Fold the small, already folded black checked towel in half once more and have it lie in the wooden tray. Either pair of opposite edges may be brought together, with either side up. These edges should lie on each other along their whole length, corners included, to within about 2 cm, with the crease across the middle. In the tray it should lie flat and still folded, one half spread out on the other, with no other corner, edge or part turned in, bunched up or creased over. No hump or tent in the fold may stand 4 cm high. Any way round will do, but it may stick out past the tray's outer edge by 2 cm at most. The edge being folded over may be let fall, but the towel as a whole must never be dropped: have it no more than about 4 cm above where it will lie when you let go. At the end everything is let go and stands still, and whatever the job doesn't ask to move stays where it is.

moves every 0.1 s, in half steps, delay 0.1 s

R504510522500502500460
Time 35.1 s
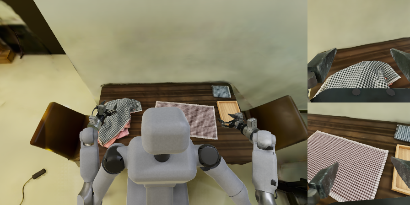C560 R619751365467561573591501541088e619713224 L427748394527524593596501472088e415761240

R510518544499502498460
R512532574499504498460e563470557
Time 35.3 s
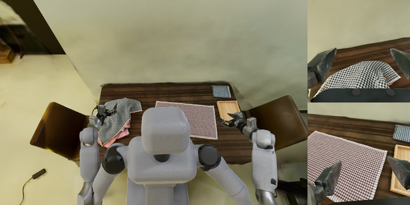C560 R620752369469561573592500539060e623712227 L427748394527524593596501472088e415761240

R517540594497508497476e574462575
R517556602493510494488
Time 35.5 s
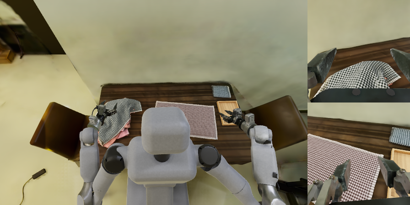C560 R623756379472562574593499536040e630710234 L427748394527524593596501472088e415761240

R519556611493512494500
R515556616493512494500e570474620
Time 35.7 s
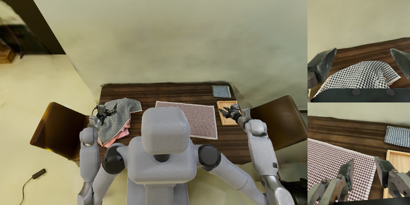C560 R625761391478564574595497531037e637709245 L427748394527524593596501472088e415761240

R517556617494512492500e563462630
R519566611492514492500
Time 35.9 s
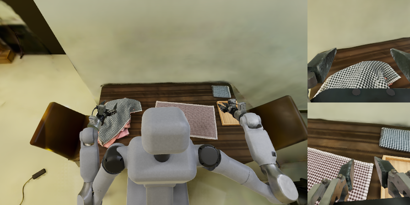C560 R628766403484565574597495526037e644706257 L427748394527524593596501472088e415761240

R520566612492516492500
R520564614493516490500
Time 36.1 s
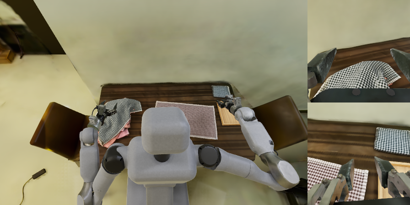C560 R630773415490567573598493519037e648703271 L427748394527524593596501472088e415761240

R522564614493516488500
R522568612493516488500
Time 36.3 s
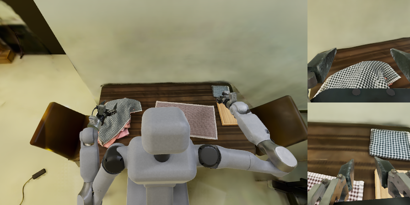C560 R632778427498569572599490513037e650699287 L427748394527524593596501472088e415761240

R523572610491518487500
R523572596491518487500
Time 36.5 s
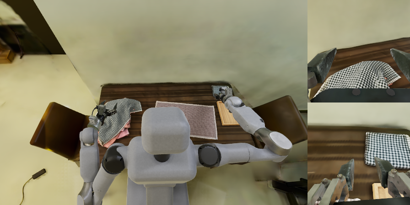C560 R635785439505571571599487506037e648696303 L427748394527524593596501472088e415761240

R519568588493516490500
R516560567492514492500
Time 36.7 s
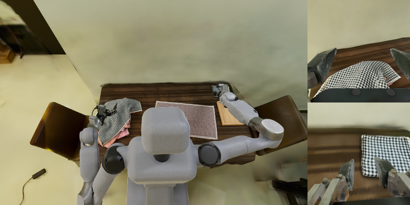C560 R636792448512572568599484500037e645695317 L427748394527524593596501472088e415761240

R516550554494510490500
R511536536498508493500
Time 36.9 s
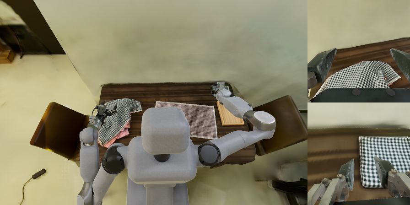C560 R638797454517573566598480497037e642696326 L427748394527524593596501472088e415761240

R506524523499506498500
R504512509
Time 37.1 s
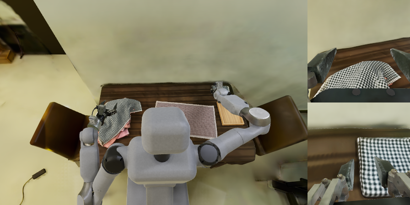C560 R638799456519573565598479495037e640697330 L427748394527524593596501472088e415761240

R503502505
hold
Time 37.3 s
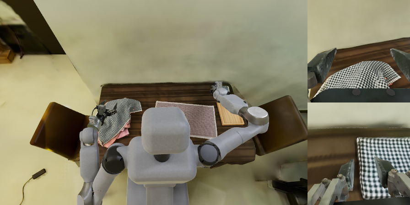C560 R639800456519573565598479495037e639697331 L427748394527524593596501472088e415761240

hold
hold
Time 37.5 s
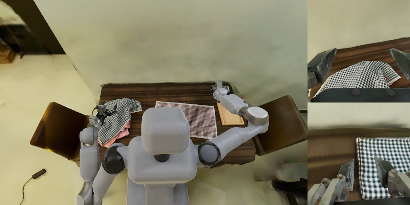C560 R639800456519573565598479494037e639697331 L427748394527524593596501472088e415761240

hold
R497512503
R493522504
R493536502
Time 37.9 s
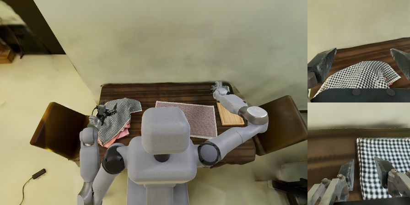C560 R638802457519573566598479494037e638698332 L427748394527524593596501472088e415761240

R498542501498502499500
R501532498
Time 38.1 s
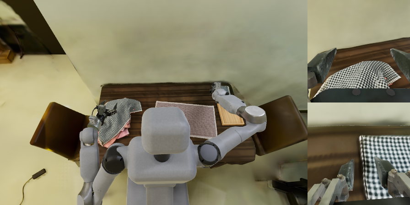C560 R638806457520573565598479494037e637699334 L427748394527524593596501472088e415761240

R501516498
R501506498500500500464
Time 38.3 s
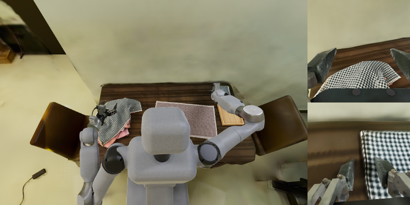C560 R637807458520573565598479493037e637700335 L427748394527524593596501472088e415761240

R501506496500500500464
R497506495500500500475
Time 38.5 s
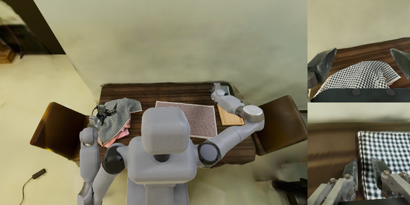C560 R638806458520573566598479493008e637700335 L427748394527524593596501472088e415761240

R500508494498500499493
R500506494498500499492
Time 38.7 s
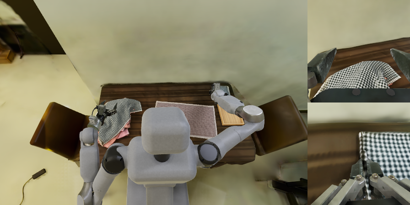C560 R638807458520573566598479493008e637700335 L427748394527524593596501472088e415761240

R501506496498500499492
R501504496
R501504496
R501504496
R501504496
R501504496
R501504498
R501504498
R501504496
R505478497499500502492
R510454501499500504492
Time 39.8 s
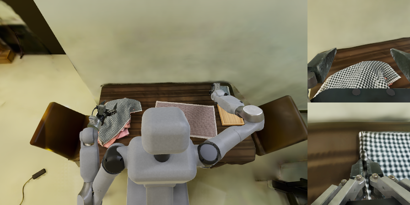C560 R637806457520574565598479494008e637699334 L427748394527524593596501472088e415761240

R530426504504500509492
R545404511507500510492
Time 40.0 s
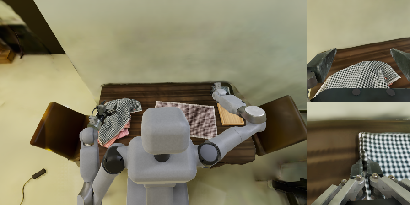C560 R639802456517575564598482495008e639697331 L427748394527524593596501472088e415761240

R574408509507502510492
R589420510507502512492
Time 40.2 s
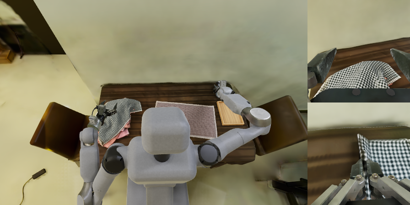C560 R644794455513576564599487496008e641696327 L427748394527524593596501472088e415761240

R609450506505504512492
R613474503505504512492
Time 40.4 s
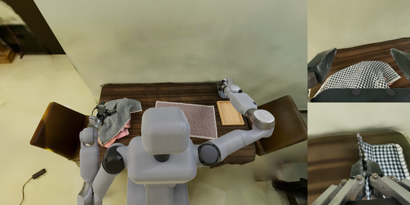C560 R654790456509576565600492495008e642695324 L427748394527524593596501472088e415761240

R604508500506504510492
R596534498504504507492
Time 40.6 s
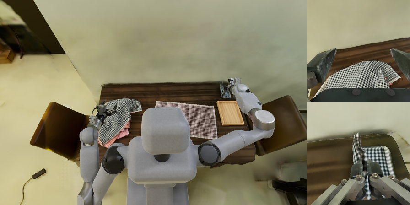C560 R664789456506574566600497494008e642696325 L427748394527524593596501472088e415761240

R570550495
R550558491498502501492
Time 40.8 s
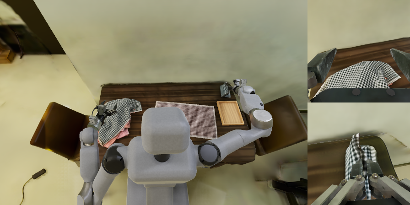C560 R671795454505575566600499494008e641698327 L427748394527524593596501472088e415761240

R532536503
R528526504
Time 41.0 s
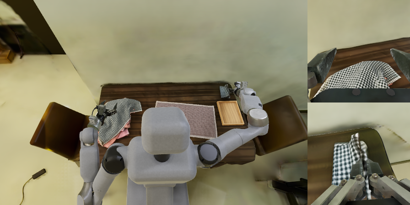C560 R674799455504575567600501493008e640701330 L427748394527524593596501472088e415761240

R519526499501500498514
R516528496499500498508
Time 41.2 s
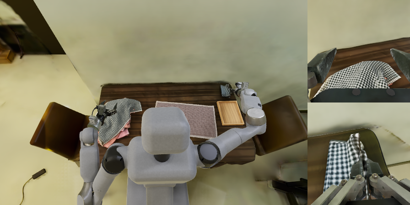C560 R677801455505574567600500493010e639703332 L427748394527524593596501472088e415761240

R511520497498500499509e488502521
R512500508e488496520
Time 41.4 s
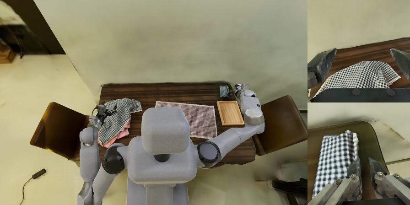C560 R677805454504576565600501492017e638704333 L427748394527524593596501472088e415761240

R514478508503498497517
R510460509502498499515
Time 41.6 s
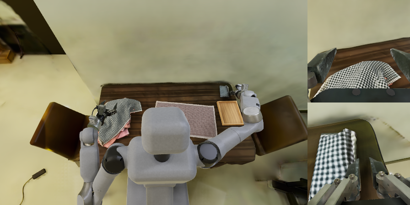C560 R678805453504576565600500493023e637703334 L427748394527524593596501472088e415761240

R501458504497484489511
R492466500493470481500
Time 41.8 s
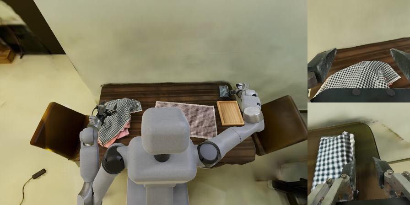C560 R678802453504577564600496498033e637701334 L427748394527524593596501472088e415761240

R482472497490460476500
R479472494487456471500
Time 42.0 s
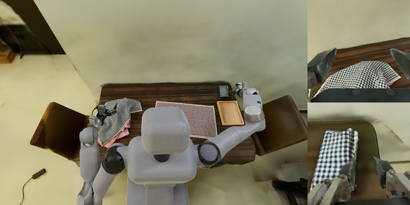C560 R677800451502580560598488513034e637698334 L427748394527524593596501472088e415761240

R474474495486454469500
R470478496485452471500
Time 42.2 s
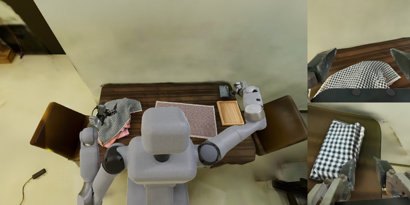C560 R675799449502584555593479530034e636695336 L427748394527524593596501472088e415761240

R469482493485450471500
R471484492485450471500
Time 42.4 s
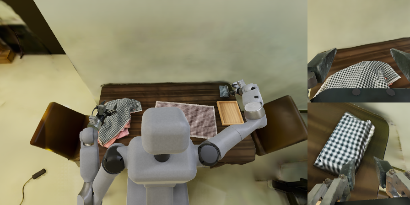C560 R672799447502587549583472548034e635692337 L427748394527524593596501472088e415761240

R467486491483452470500
R467488491483452470500
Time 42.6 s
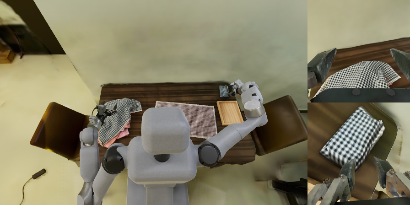C560 R670799444504590543570467564034e634689338 L427748394527524593596501472088e415761240

R465490492485450473500
R467494491483450472500
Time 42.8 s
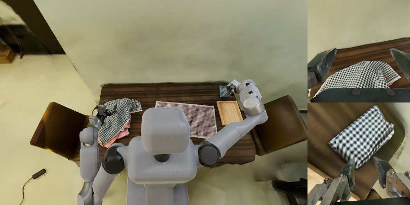C560 R667799442506592538553465577034e632686340 L427748394527524593596501472088e415761240

R470498489485454473500
R469498493486456475500
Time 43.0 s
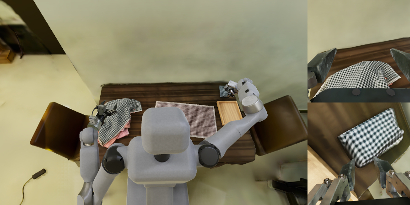C560 R665799440510594533536466587034e630683342 L427748394527524593596501472088e415761240

R474500495487462480500
R477502500490468483500
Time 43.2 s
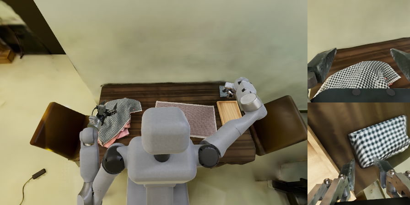C560 R663800439513595529520469593034e628681344 L427748394527524593596501472088e415761240

R485502502493478488500
R487500503496484493500
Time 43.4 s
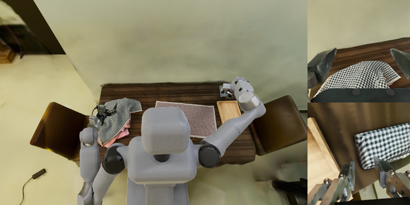C560 R662801438516595527511471595034e627680345 L427748394527524593596501472088e415761240

R492496506499490496500
R493494509
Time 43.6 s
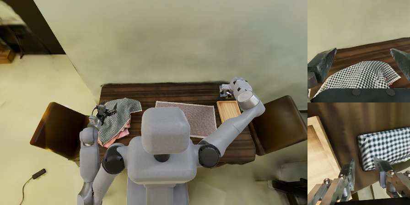C560 R661802437517595526508472596034e626680346 L427748394527524593596501472088e415761240

R495492509
R495492509
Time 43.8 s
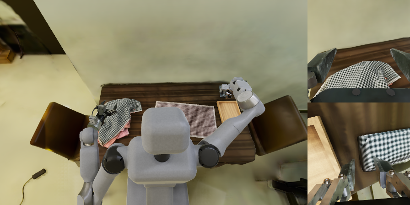C560 R661802437517595526507472596034e626680346 L427748394527524593596501472088e415761240

R495492509
R495492509
R496494507
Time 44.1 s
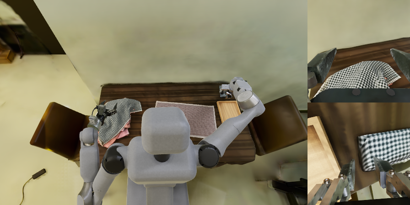C560 R661801438517595527507472596034e626679346 L427748394527524593596501472088e415761240

R496496505
R497498503
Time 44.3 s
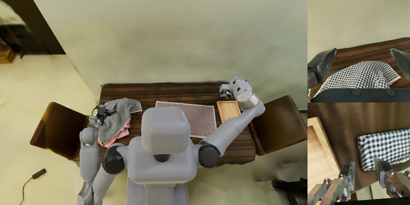C560 R661801438517595527507471596034e626679346 L427748394527524593596501472088e415761240

hold
hold
